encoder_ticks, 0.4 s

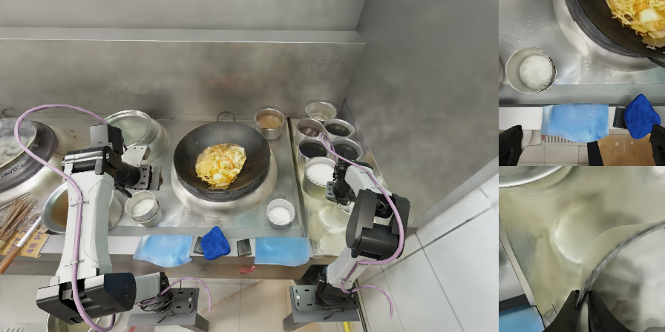R joints -15 97 67 -50 7 1, 321 -367 161, 14 -16 -98, -29 -95 12, 6. L joints 12 74 90 -79 7 12, 276 299 366, 46 -2 -89, -3 -100 1, 90. Camera -128 -9 917, 64 -2 -77, -2 -100 1
1879,3146,2814,1476,2128,2060,6,2185,2895,3073,1150,2123,2187,90

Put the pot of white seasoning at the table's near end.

1773,3254,2917,1524,2077,1930,0,2185,2895,3073,1150,2123,2187,90
